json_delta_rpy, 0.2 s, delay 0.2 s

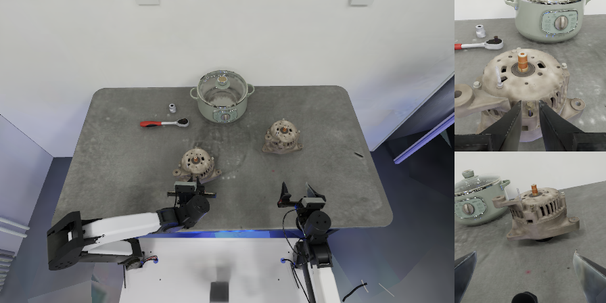R 233 -275 155, 98 13 -17, 8 -97 -25, 88. L 256 91 155, 93 -4 -38, -4 -100 0, 15. Camera -107 -16 979, 50 -1 -86, 0 -100 1

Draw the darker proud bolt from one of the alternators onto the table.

{"left": {"position": {"x": 5.7, "y": 0.2, "z": -6.6}, "grip": 0.18}}
